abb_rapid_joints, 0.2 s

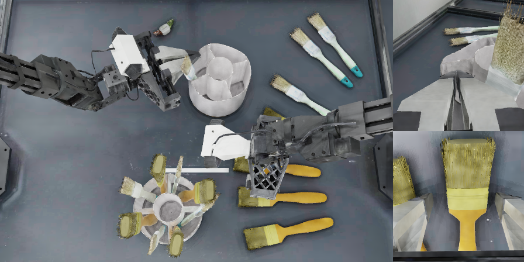R joints -3 13 33 -1 43 8, 11 -137 15, 0 -2 -100, 99 -14 0, 58. L joints 23 25 40 0 -58 0, 204 3 110, 41 -90 -12, -91 -42 1, 0. Camera -148 -4 822, 28 0 -96, -1 -100 0
T_ROB_R: MoveAbsJ [-3.2,13.4,33.2,-1.4,43.3,8.3], vmax, fine, tool0;
T_ROB_R: g_MoveTo 57.9;
T_ROB_L: MoveAbsJ [23.1,24.6,40.1,0.2,-57.9,-0.2], vmax, fine, tool0;
T_ROB_L: g_MoveTo 0.0;

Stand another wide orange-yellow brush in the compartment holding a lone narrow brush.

T_ROB_R: MoveAbsJ [-3.7,14.3,32.9,-1.3,42.6,7.8], vmax, fine, tool0;
T_ROB_R: g_MoveTo 17.5;
T_ROB_L: MoveAbsJ [23.0,25.9,41.4,0.5,-55.9,0.1], vmax, fine, tool0;
